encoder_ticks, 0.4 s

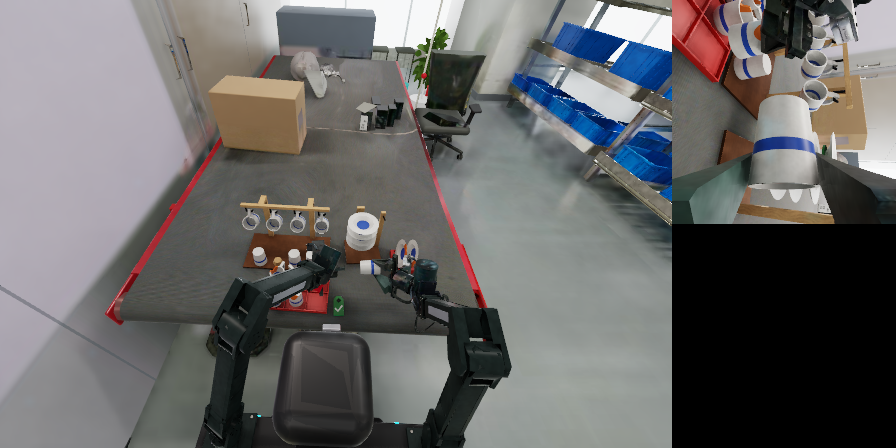R joints 0 104 51 32 -45 82, 456 -119 180, 63 72 -29, 31 11 94, 50. L joints -32 117 81 -16 -26 -29, 480 75 122, 66 10 -74, -15 99 0, 46. Camera -72 11 930, 69 1 -72, 6 -100 3
2053,3235,2634,2409,1539,2980,50,1684,3383,2966,1862,1754,1723,46

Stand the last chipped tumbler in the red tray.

2034,3225,2614,2447,1520,3044,34,1680,3411,2948,1903,1733,1703,30
